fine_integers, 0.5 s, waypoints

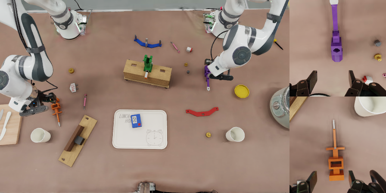R 562 -532 108, -6 -2 -100, 31 -95 0, 59. L 322 395 113, -40 5 -91, -10 -99 0, 60. Camera 852 20 1050, -33 -2 -94, -1 100 -2
56156,-53178,10787,30938,4946,-936,5946,32208,39524,11288,-30450,1529,6426,5972

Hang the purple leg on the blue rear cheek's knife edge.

56141,-53164,10801,30943,4943,-925,5995,31968,39066,5790,-30647,1274,6278,5962
